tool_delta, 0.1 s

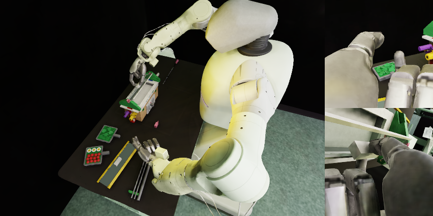R -138 669 751, 14 71 -69, 78 -50 -37, 12, tips -28 -87 195, -25 -103 195, -15 -76 100, 4 -80 92, 22 -87 79. L -122 672 391, -64 -44 63, 10 76 64, 30, tips -34 85 195, -33 122 194, -12 79 98, 5 80 91, 24 86 80. Camera 863, 0 76 65, 100 0 0

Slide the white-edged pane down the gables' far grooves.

R500498501500500500488t500500500l500500500 L500500500500500500501t500500500i500499500m500500500r500500500
